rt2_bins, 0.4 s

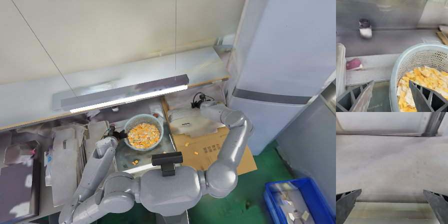R 644 -276 63, 72 5 -69, 8 -100 1, 82. L 435 271 136, 75 -14 -64, -6 -99 14, 46. Camera -184 7 1273, 54 -4 -84, -11 -99 -3

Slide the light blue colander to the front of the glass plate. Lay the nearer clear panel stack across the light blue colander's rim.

0 130 128 128 128 128 128 2 129 127 128 127 128 128 115
